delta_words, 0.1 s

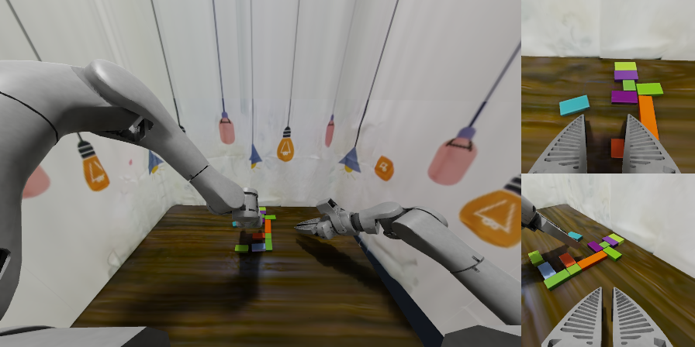R 173 515 486, -57 64 51, 66 0 75, 15. L -43 535 523, -1 82 58, 100 0 2, 66. Base. Camera 585, 0 45 89, 100 -1 0

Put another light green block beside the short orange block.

R right 0 tipaway 0 open 1 L right 5 up 1 away 12 tipaway 0 open 2 B500500500
